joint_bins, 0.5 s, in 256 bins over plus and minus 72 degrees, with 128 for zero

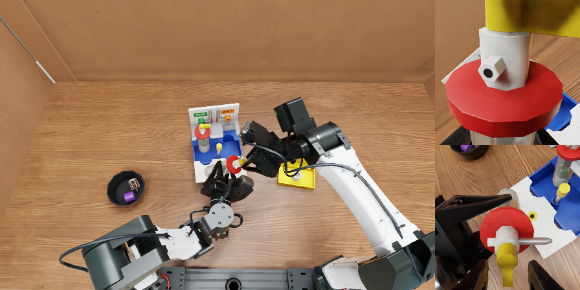R joints 25 87 83 -61 -31 -30, 281 -28 253, 11 62 -78, 89 -41 -20, 32. L joints -58 89 20 64 -52 35, 291 37 183, 99 -10 -7, -12 -76 -64, 38. Camera -18 47 923, 46 1 -89, 1 -100 -1

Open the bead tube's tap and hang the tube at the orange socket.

116 121 137 109 124 115 86 129 133 136 127 121 119 75
